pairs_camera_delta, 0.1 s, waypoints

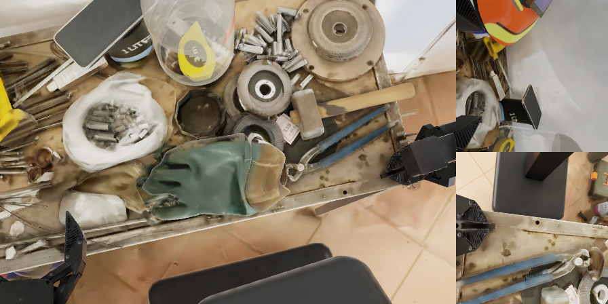R 292 33 1021, -36 27 90, -31 -94 15, 7. L -283 80 857, -9 -90 43, 100 -7 5, 103. Camera 1034, 0 -16 -99

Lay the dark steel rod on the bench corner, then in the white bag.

R: position x=-3 y=-1 z=-5 rotation rx=-0.2 ry=+0.3 rz=+0.7 grip=-7 | L: position x=+0 y=-1 z=+1
